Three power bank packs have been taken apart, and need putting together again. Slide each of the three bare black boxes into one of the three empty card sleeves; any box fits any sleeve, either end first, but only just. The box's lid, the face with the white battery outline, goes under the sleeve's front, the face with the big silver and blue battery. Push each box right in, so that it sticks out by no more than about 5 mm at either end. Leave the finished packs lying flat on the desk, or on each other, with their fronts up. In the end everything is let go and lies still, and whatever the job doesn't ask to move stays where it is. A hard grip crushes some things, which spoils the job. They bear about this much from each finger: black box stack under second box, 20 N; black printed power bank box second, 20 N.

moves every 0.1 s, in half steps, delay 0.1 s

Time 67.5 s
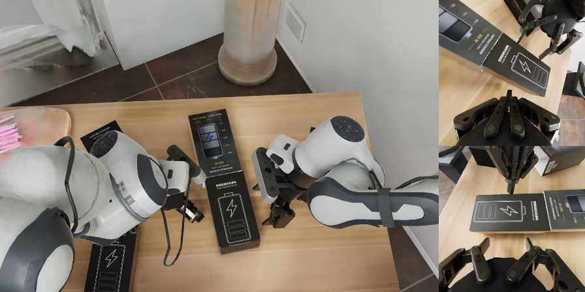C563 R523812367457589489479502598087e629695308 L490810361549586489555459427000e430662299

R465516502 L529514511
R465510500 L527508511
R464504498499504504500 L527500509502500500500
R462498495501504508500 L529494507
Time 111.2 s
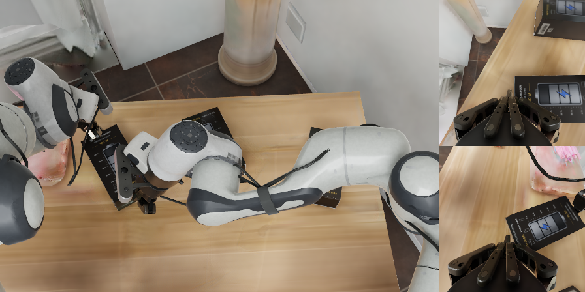C563 R450808372460592503485490598000e588722339 L425809418525596513550499414000e413674315

R482522499494494497500 L523490463499504492500
R482522497494494497500 L522488467499504492500
R483522493494494497500 L521486471499502492500
R483520493494494499500 L521486473499502492500
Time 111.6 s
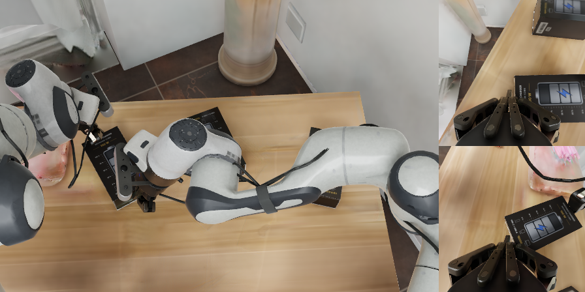C563 R450808373460592503485490598000e588722339 L425810417525596512550498413000e413674314

R483520493494494499500 L521486473499502492500
R483520493494494499500 L521486473499502492500
R485518495496494499500 L519486473499504492500
R486512502 L514490476499504494500
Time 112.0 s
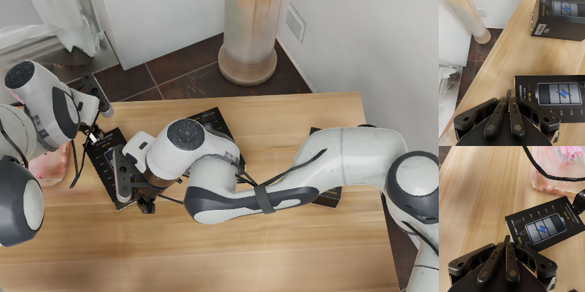C563 R450810372461592501483492598000e587724340 L426809416526596513550498413000e414674314

R488504508 L512494480
R494500513 L511500482
R495496515 L511504484
R495496517 L511506484
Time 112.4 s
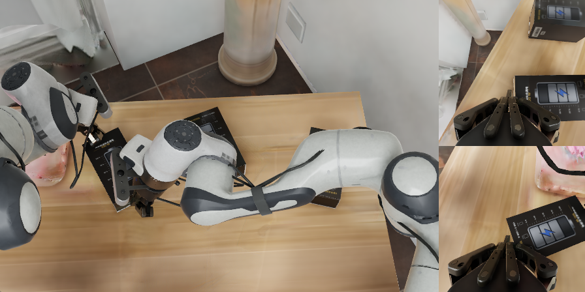C563 R448812370461592499481494598000e586726340 L426807415527595514549498413000e413672312

R495496517 L511506486
R495496517 L511506486
R509484508506504501500 L501510508496498501500
R522472500510508502500 L489514530493496503500
R531460485508508499500 L483502540493496503500
R539450474507506497500 L477490551495496503500
R544430467505504495500 L471458552497496506500
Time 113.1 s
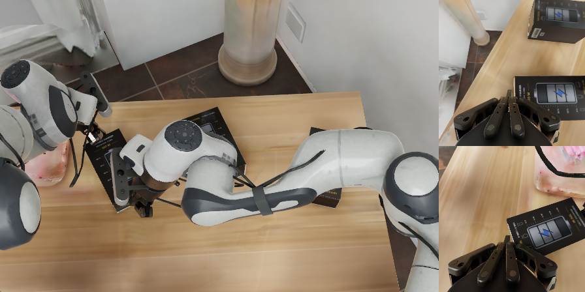C563 R448809369460592499483494598000e587725340 L426806415529595512549496413000e413672312

R551420462503504492500 L467432551499496508500
R555400455504504490500 L461402550498496510500
R557386451504504490500 L457378551498496510500
R553384450506502491540e550414472 L459370552499496508540
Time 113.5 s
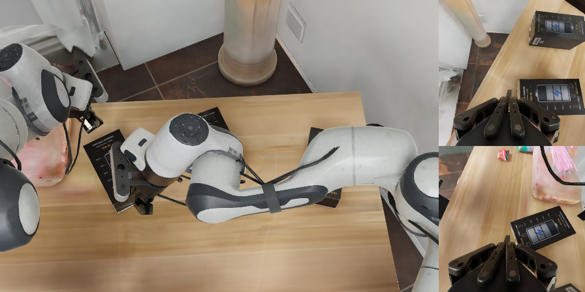C563 R450796367458591499483494598000e592721338 L425797420530595512549495413000e413671311

R547392451506502491540e544418471 L459374552501496506540
R538422456503502492540 L463402548503498507540
R529448460501502492540 L466430543503498507540
R526482468501502492540 L468466535501496508540
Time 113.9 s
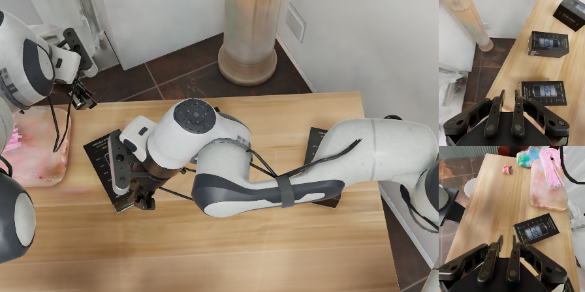C563 R452778363457590499482492598033e597715336 L424778424531594513548496412033e414666306

R525502472501502492540 L469490529499496508540
R525512476502502490536 L467502525499494508535
R526514476502502490522 L467504525497494508522
R526514476502502490509 L467504525499494508510
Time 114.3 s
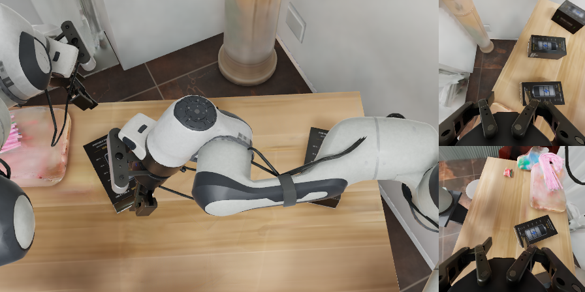C563 R452775362457590499482493598082e598714336 L424775425531594513547497412082e414666305

R526514478501502492500 L467504525499494508500
R523512482503502492500 L471504525499496508500
R520510489503504492500 L481504525
R513506496503502494500 L493504519
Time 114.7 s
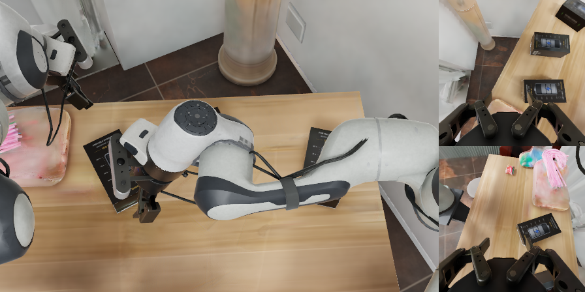C563 R454776359459591499482493598087e598712335 L421775426528595513549497413087e414666306

R504502503 L500502512
R497498506 L503500505
R491498505 L504498499
R489498502 L505496497
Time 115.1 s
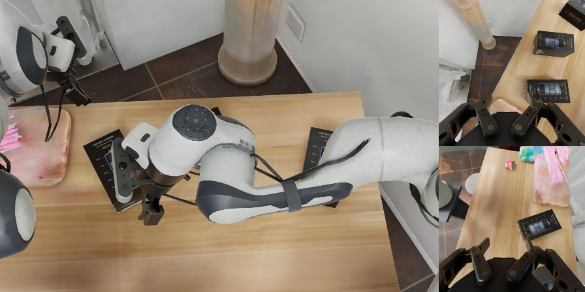C563 R456777359462592501482492598087e599709334 L420776429527595513550498413087e413668308

R489498502 L503496494
R489500502 L501496494
R492498501 L499496494
R492498501 L499496496
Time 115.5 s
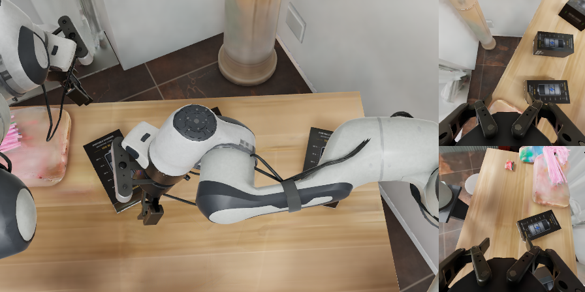C563 R456777359461592501483492598087e599709334 L420776429527595513549498413087e413668308

R494498501 L499496496
R494500501 L499496494
R494500501 L501496494
R494500499 L501498494
R494500499 L501500494
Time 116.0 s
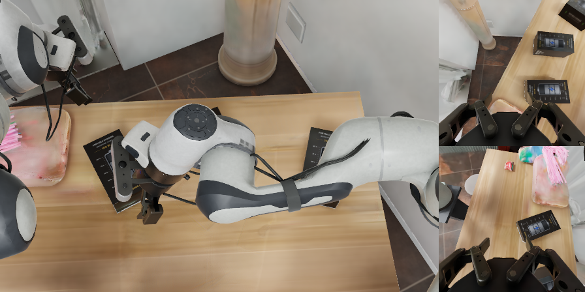C563 R456777360461592501483492598087e599709334 L420775429527595513549498413087e413668308

R496500497 L501502494
L501502494
L501502496
hold
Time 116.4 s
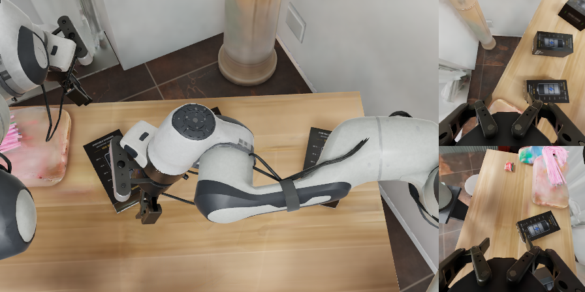C563 R455777360461592501483492598087e598709334 L420775428527595513549498413087e414668307

hold
hold
hold
hold
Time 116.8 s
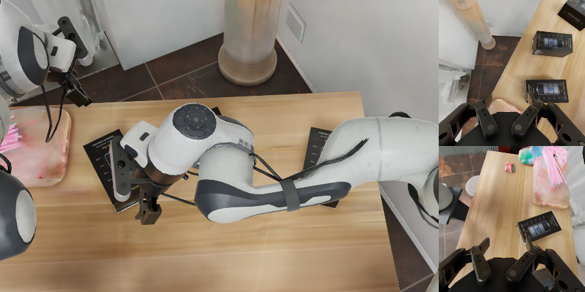C563 R455777359460592500483493598087e598710334 L420775428527595513549497413087e414668307

hold
hold
hold
hold
hold
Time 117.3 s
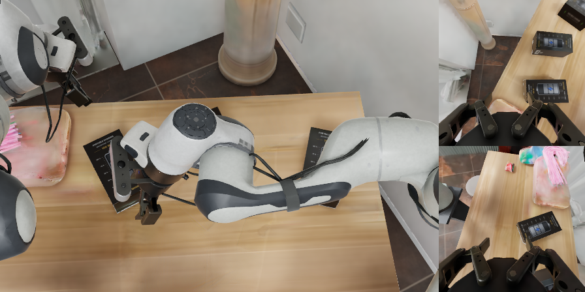C563 R455777359460592500483493598087e598710334 L420775428527595513549497413087e414668307

hold
hold
hold
hold
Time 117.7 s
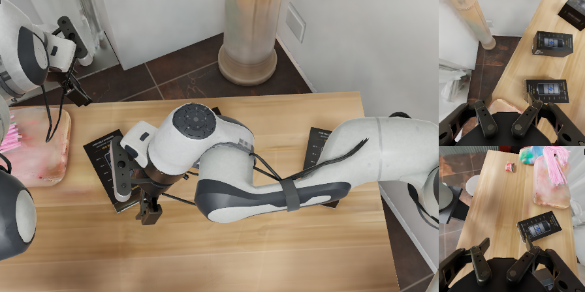C563 R455777359460592500482493598087e598710334 L420775428527595513549498413087e414668307

hold
hold
hold
hold
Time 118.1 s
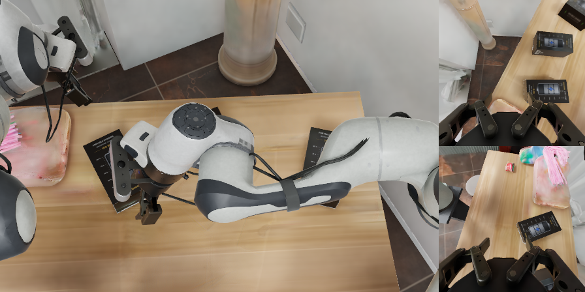C563 R455777359460592500482493598087e598710334 L420775428527595513549498413087e414668307

done
